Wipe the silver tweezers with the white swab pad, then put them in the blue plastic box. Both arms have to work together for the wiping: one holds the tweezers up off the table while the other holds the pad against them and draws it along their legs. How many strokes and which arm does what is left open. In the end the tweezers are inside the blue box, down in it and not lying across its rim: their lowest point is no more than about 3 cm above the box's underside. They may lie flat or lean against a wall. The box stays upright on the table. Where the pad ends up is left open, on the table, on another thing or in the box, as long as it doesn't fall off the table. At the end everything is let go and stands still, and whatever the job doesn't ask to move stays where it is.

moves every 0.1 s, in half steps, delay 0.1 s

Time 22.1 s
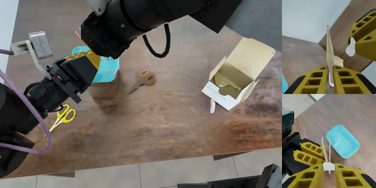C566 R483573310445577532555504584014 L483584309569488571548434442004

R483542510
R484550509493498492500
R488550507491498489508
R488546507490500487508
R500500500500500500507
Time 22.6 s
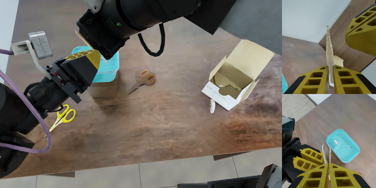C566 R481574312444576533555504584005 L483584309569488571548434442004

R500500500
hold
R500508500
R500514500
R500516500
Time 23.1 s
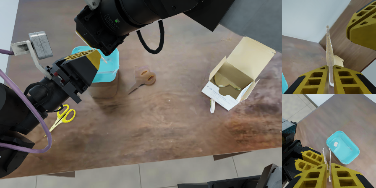C566 R481572312443575533555504584005 L483585309569488571548434442004

R500516500
R500516500 L485502490501504502497
R500516500 L470502480502508503497
R500514500 L450504475514504517497
R500510500 L436498476528498530497
R497528502480512497500 L438494479552490553497
R493546504461524496500 L445496483568486572497
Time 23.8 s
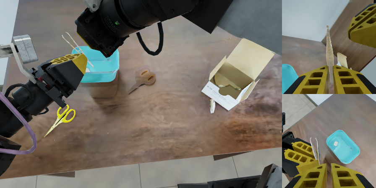C566 R481573312443576533555505583005 L474585307570489571556446437004

R484570513444538494500 L456498486581482588497
R480592522433548494500 L462498489588482597497
R476610531427556492500 L465496490590480601497
R477618538425562493500 L465496490590480601497
R473620542432560492500 L465496490590480601497
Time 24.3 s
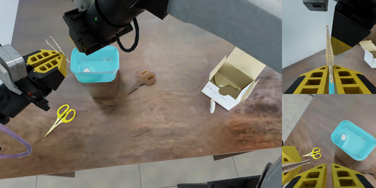C566 R474588317451585520574529561005 L466583306568490573574517434004

R475624541436558492500 L463498491589480602497
R477618540448550492500 L463500491587480603497
R480614538455544493500 L465500490587480603497
R482602533466532492500 L465500490587480603497
R481592531474524494500 L466504489584480602497
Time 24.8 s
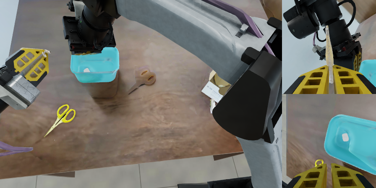C566 R467609325457590508588540527005 L459580305565489575547583471004

R493566520483516494500 L465502490584480602497
R505542509487510493500 L466500489584480602497
R510522506490506494500 L462496494574480592497
R510516506493504495500 L459496496563478581497
R514520504492504493500 L470500496542484555497
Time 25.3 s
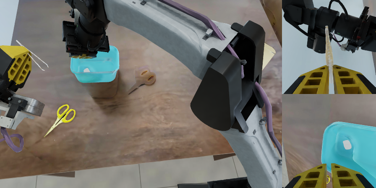C566 R464613327456590507588542521006 L451579305562488578493598520004

R516532500491504491500 L486502496525490532497
R514530501491504491500 L497506495510496515497
R509520500494502494500 L497508495504498507497
R503506498 L497508495
R501496497 L498508497
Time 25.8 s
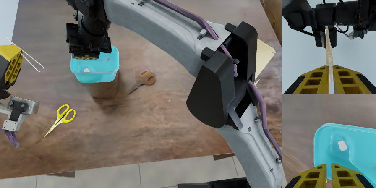C566 R467618328461592503591538517006 L450579305561488578479593530004

R497492499 L496504497
R497492499
R497492499 L497498499
R497492499
R498492501
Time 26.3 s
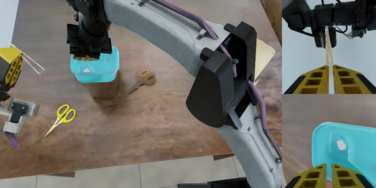C566 R467618327461592503591538517006 L450579304561489579478593530004

R498492501
R498492501
R498492501
R498492501
R498492501
R498492501
R499492503
R499492503
R499494503
R498494501
R498494501
R498494501
R498494501
R501494502
R499500503
R499506503497500499500
R498512501
R500518500494500497500
R503538496490500494500
R504548495488502491500
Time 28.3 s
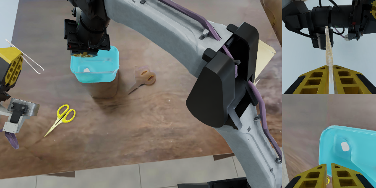C566 R465614329457590506589541519006 L450579304561488579479593530004

R505564497485502490500
R506574499484502488500
R506580499484502488500
R509578500484502488500
R510576497486502487500
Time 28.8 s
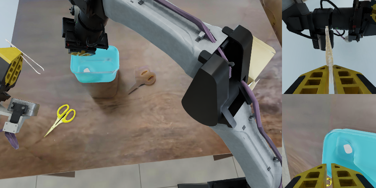C566 R464616330457590504589541518006 L450579304561488579479593530004

R510572497486502487500
R509572495486502487500
R509574495486502487500
R510576494486502487500
R512578493486502487500
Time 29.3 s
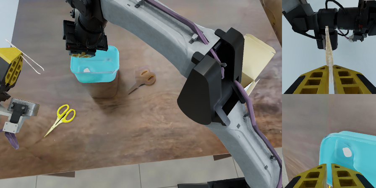C566 R464619330458591504590541518006 L450579304561488579479593530004

R510578494486502487500
R510578494487502489500
R510582494487502489500
R512582493487502489500
R512580493489502488500
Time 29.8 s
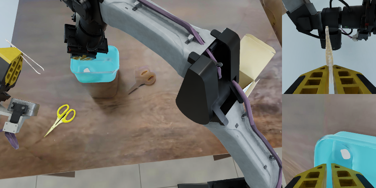C566 R464623330459591502590540517006 L450579304561488579479593530004

R510574494490502490500
R510572494490502490500
R510570494491502491500
R510568494491502491500
R510566494491502491500
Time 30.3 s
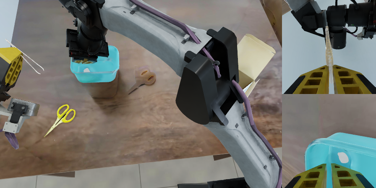C566 R464627330461592501591539517006 L450579304561488579479593530004

R507554496492502493500
R508554498492502493500
R510558494492502493500
R510562494491502491500
R512564493491502491500
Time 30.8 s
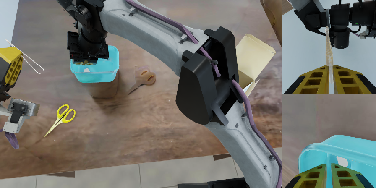C566 R464630330461592501591539517006 L450579304561488579479593530004

R509554495492502493500
R510558494492502493500
R512556493491502491500
R512554493491502491500
R512546493492502493500
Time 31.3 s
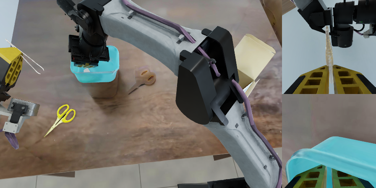C566 R464631330460592501591539517006 L450579304561488579479593530004

R512546493492502493500
R512546493491502491500
R512542493492502493500
R510540494492502493500
R510538494492502493500
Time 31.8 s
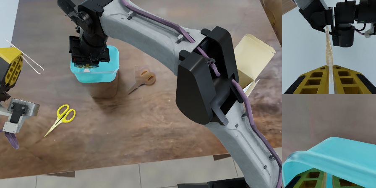C566 R464633330461592501591538516006 L450579304561488579479593530004

R508534493494502494500
R506522494495500496500
R504510495
R506510494
R506510494
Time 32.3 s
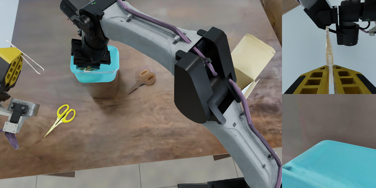C566 R465635330462592499591538514006 L450579304561489579479593530004

R506510494
R506510494
R504508495
R504508495
R504508495
R500500500500500500500
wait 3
R504502503501504497500
R506504503502506495500
R510502506502510492500
R511502508501514490500
R517502509502516487507
R522502511506518485507
R527502512506518483508
R532504512509518479505
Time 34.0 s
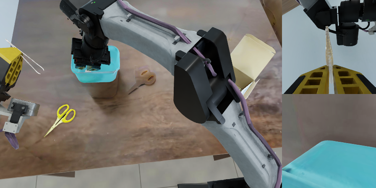C566 R465635330463593500592537508013 L450579304561489579479593530004

R537504516511518474506
R539504517512518473500
R539504517512516473505
R531504515512514477500
R521496513513512482500
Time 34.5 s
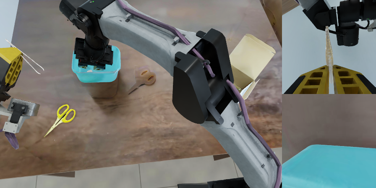C566 R470636332473596505596527502021 L450579304561489579479593530004

R520496516514512483500
R516494516513510486500
R510494515512508489500
R508494514511506491500
R507494512510504492500
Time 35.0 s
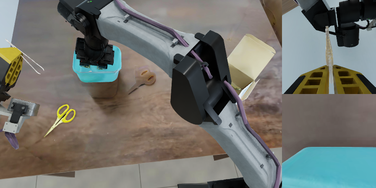C566 R472636332479597509598521500021 L450579304561489579479593530004

R507486512512502493500
R509476511513500495500
R513462507518496492500
R523446504524490486500
R529430495525486484507
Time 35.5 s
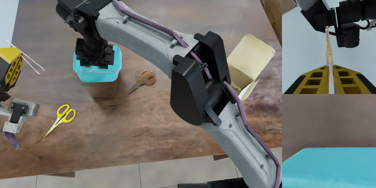C566 R473636332484598513599516501021 L450579304561489579479593530004

R527412487524484485507
R512392484524484494507
R496372489524484503500
R486378496524488510500
R482392505520492512500
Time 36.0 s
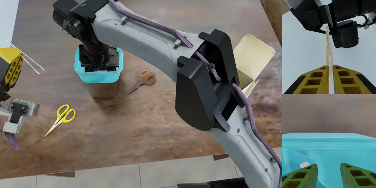C566 R478631328495598517599503510030 L450579304561489579479593530004

R483410511517496514500
R483420511515496515500
R483428511515496515500
R483430511515496515500
R485432510514498513500
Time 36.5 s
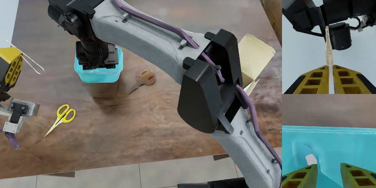C566 R478627328494598519599504511030 L450579304561489579479593530004

R488444507511498512500
R489464504507498508500
R490488503
R494504501
R498512501
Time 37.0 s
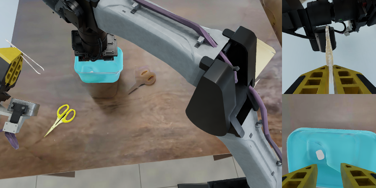C566 R477619329489596524599508512030 L450579304561489579479593530004

R498512501
R498512501
R498512501
R498512501
R498512501
R500514500
R500514500
R501514497
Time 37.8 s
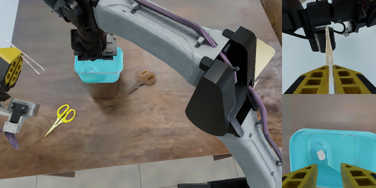C566 R476619329488596524599509513030 L450579304561489579479593530004

R502510499
R502504499
hold
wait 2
R496482505508500510500 L505542502458496482497
R491462509514500517500 L511584503417494466497
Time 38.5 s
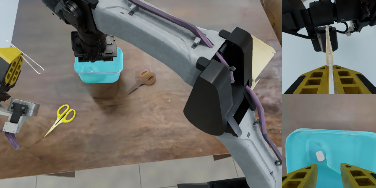C566 R476620330489596524599508512030 L449580304560490579479594527004

R518446495516500516500 L522598495387490448497
R538414486517498518500 L528600489371486437497
R574398473514496513500 L537578484372480434497
R597402469513494507500 L539562480374474433497
R623426462507492501500 L542552477376468436497
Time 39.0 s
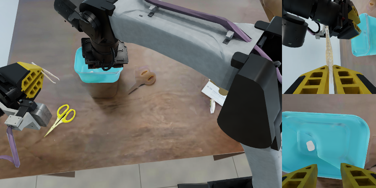C566 R487615322487596526598509515030 L458592301560524576512592462004

R638448460503492496500 L541546475377462440497
R645458456501492493500 L540546473378454449497
R641460454499490494500 L542550472376450454497
R640462447497488495500 L542554472377442463497
R643466441494488494500 L540554469379436471497
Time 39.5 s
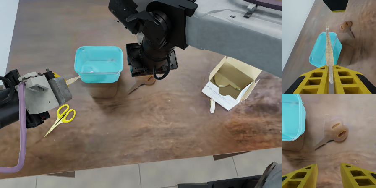C566 R515609314492597524598503519030 L469598296558556559547537420004

R647472435492488493500 L542554468382428481497
R646476428489486492500 L539554467385420491497
R638480428488486495500 L539556467392412503497
R632484429488484495500 L538558465397406516497
R619486443494490497500 L536560462406402529497
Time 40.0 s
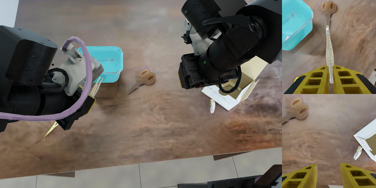C566 R544604304495598520598500522030 L481607292541586530579483441004

R611486457497496499500 L533560461414398543497
R569490468 L547560474431404545497
R535496476 L563560486447410548497
R506500478497492502500 L568566499464426538497
R501502481497496502500 L568570508476438531497
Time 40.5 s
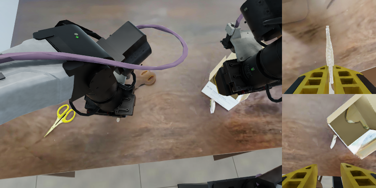C566 R558602301497598521598499522030 L499619291512599504599489495004

R502502483 L534574499485456527497
R502502483 L513576495488470523497
R503500485 L491554489492482518497
R501498490 L490530494496490514497
R500498496 L491512496499496510497
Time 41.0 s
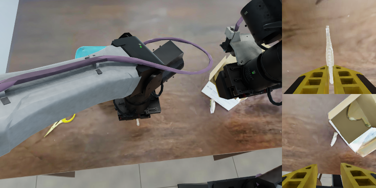C566 R558602299496598519597500523030 L505630292503600498599498514004

L492510498500498509497
L493510495500500509497
L493510495499500507497
L493508495498500508497
L494508497497500506497
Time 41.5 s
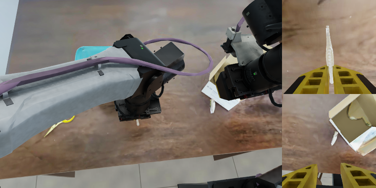C566 R558602299495598519597500523030 L505630292501600499599499515004

L494506497
L496502497
hold
hold
hold
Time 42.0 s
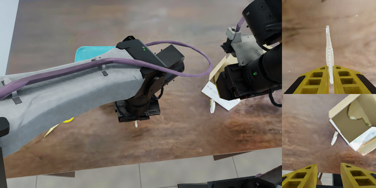C566 R558602299495598519597500523030 L504632291498600498599502515004

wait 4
L501504502
L501510502
L501514502
L501520502
L500526500
L497530499
L495532496
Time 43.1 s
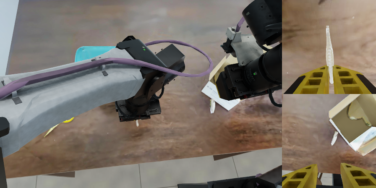C566 R558602299495598519597500523030 L504632292500600499599500515004

L494532497
L495530496
L495530496
L494530497
L494530497
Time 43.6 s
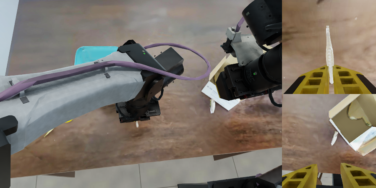C566 R558603299495598519597500523030 L504635292500600499599500515004

L494530497
L495528496
L493530495
L493530495
L493530495
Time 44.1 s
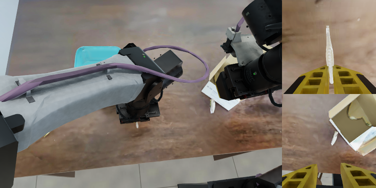C566 R558603299495598519597500523030 L504637292500600499599500515004

L493532495
L500500500500500500497
L500500500
hold
hold
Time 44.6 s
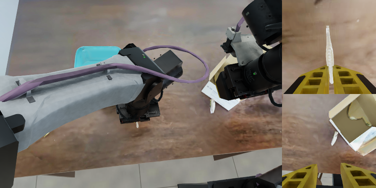C566 R558603299495598519597500523030 L505636292500600500599500515004

hold
L499504498
L499504498
L499504498500500500517
L499504498500500500517
L499504498500500500513
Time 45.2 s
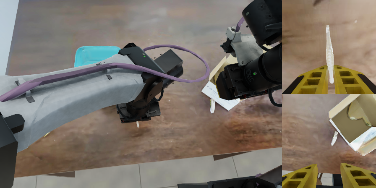C566 R558603299495598519597500523030 L505636292500600500599500515019

L499504498
L499504498
L499504498
L499504498
hold
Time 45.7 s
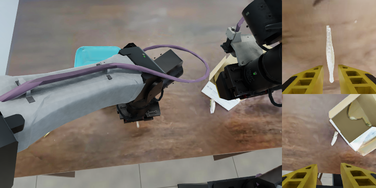C566 R558603299495598519597500523030 L505637292501600500599500515019

L489484492496500505500
L479466487493500508500
L466442489491502509500
L462418501492502507500
L451398523
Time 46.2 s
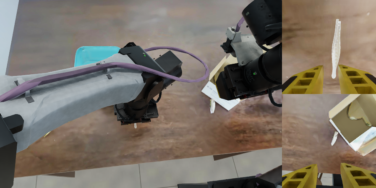C566 R558603299495598519597500523030 L502634290495600495599506514019

L440382540501504497500
R471506498497506502500 L423378563503504494505
R442514494494512506500 L413382574506506490505
R401524491490514506500 L404402583509508491505
R380528494490516508500 L400420588509508491500
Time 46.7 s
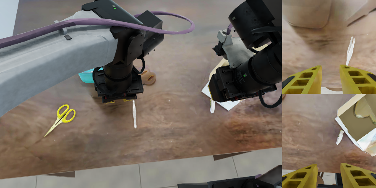C566 R550606297495599514598501522030 L489618303498600497599503516025

R364532493490516506500 L398440584507508492500
R355534494490516506500 L397454582508506493500
R354538492489514504500 L405474571504506495500
R357542490489512501500 L412490565501506497500
R375546494493510499500 L430508559497504499500
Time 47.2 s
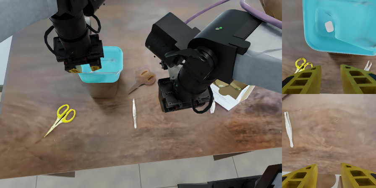C566 R522617293498600503598502521030 L468613319500600500598500519026

R391548497496508500500 L441524558491502500500
R426550495495508498500 L463520536491504500500
R453552494495506496500 L482506517495504498500
R476532497 L493490499499506498500
R485512502 L497482499
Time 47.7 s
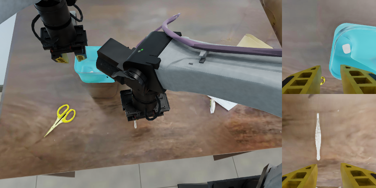C566 R508629291501600499598499518030 L461618327499600496598502520026

R489496504 L498482501
R492492502 L498482501
R494494501 L498484501
R494494501 L499484503
R498496501 L502486503
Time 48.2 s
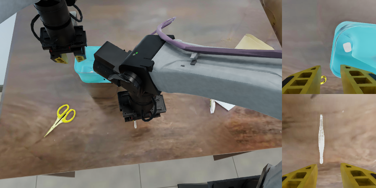C566 R507629291500600500598500517030 L461618326499600495598502517026

L502486503
R503502498 L501488502
R505502497 L500490500
R505502497 L500492500
R503502498
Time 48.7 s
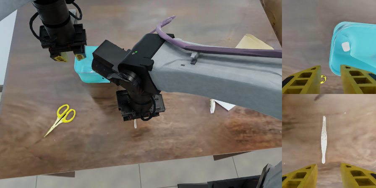C566 R507628291500600500598500517030 L461616327500600497599501517026

hold
hold
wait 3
L500512500497498499500
L503522501495496498500
L504534503491494496500
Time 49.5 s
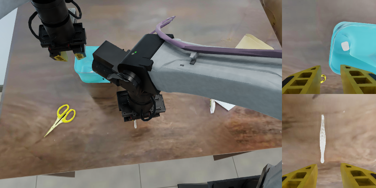C566 R507628291501600499598500517030 L461616327500600497599500517026

L502548503487494498500
L501560502485492497500
L499570503481492499500
L498570501481492499500
L498568501484494500500
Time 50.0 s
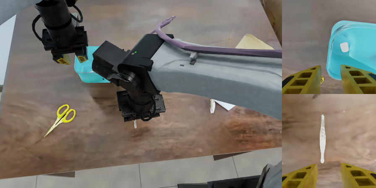C566 R507628291501600499598500517030 L462622326502600491598499519026

L496562500484494500500
L497558502486494499500
L497552502488494500500
L497548502491496500500
L497546504493496499500
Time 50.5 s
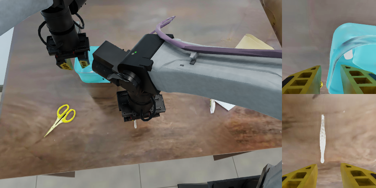C566 R507628291501600499598500517030 L462627326504599486598499520026

L497548504491496500500
L496552500489496501500
L494556497488496502500
L494548497490498503500
L495542498492498502500
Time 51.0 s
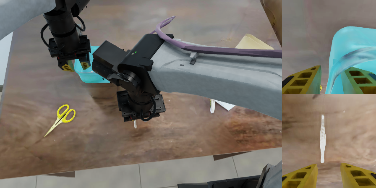C566 R507628291501600499598500517030 L462630326504599484598499520026

L495538498492498502500
L494538497492498502500
L494538497492498502500
L494538497492496502500
L495534496492498502500
